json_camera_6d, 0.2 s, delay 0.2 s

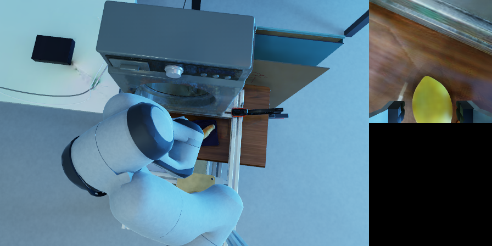R -76 39 1060, -2 7 100, 95 -30 4, 54. Camera 1081, 0 -19 -98
{"arm": {"position": [-0.076, 0.039, 1.060], "rotation": [-0.301, -0.951, 0.065, 0.954, -0.299, 0.036], "gripper": 0.054}}

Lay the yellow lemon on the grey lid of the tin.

{"arm": {"position": [-0.075, 0.034, 1.068], "rotation": [-0.307, -0.950, 0.053, 0.952, -0.306, 0.029], "gripper": 0.046}}
